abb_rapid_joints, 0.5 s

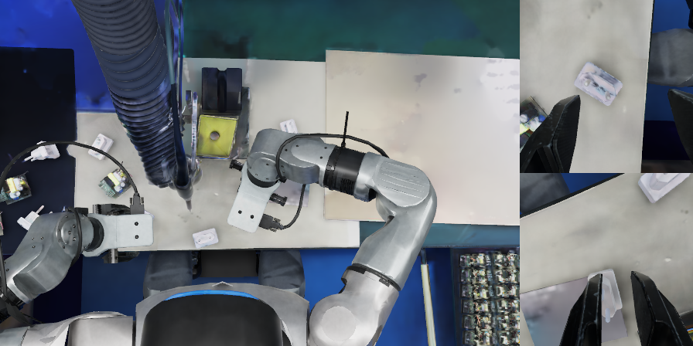R joints -76 -45 87 -8 7 -7 69, 176 -48 60, -35 13 -93, 38 92 -1, 19. L joints 13 86 -8 -51 -20 40 -51, 122 154 58, -3 -39 -92, -100 -5 5, 59. Camera 142 -4 857, 10 -8 -99, -1 -100 8
T_ROB_R: MoveAbsJ [-75.8,-45.1,86.8,-7.9,7.4,-6.8,69.4], vmax, fine, tool0;
T_ROB_R: g_MoveTo 19.2;
T_ROB_L: MoveAbsJ [13.1,86.4,-7.6,-50.9,-19.8,39.7,-50.7], vmax, fine, tool0;
T_ROB_L: g_MoveTo 59.2;

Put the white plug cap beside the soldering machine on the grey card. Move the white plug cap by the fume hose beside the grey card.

T_ROB_R: MoveAbsJ [-71.9,-44.1,83.2,-30.7,16.6,32.8,55.3], vmax, fine, tool0;
T_ROB_L: MoveAbsJ [46.2,68.3,21.5,-46.3,-22.2,24.9,-47.7], vmax, fine, tool0;
T_ROB_L: g_MoveTo 59.3;
